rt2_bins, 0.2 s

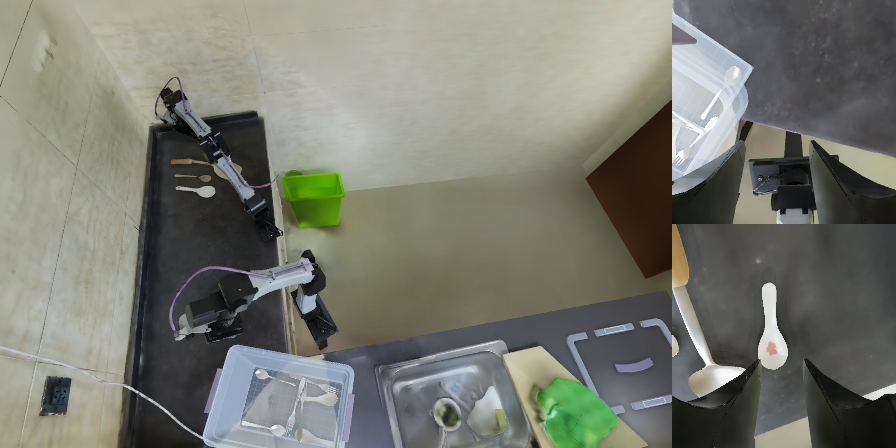R 87 -720 112, 4 -22 -98, -70 -71 12, 31. L 255 229 303, 47 -1 -88, -9 -100 -4, 48. Camera 81 564 1363, -23 -40 -89, -87 49 0

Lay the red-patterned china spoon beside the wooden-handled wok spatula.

0 127 128 127 128 128 127 164 128 128 128 128 128 128 114
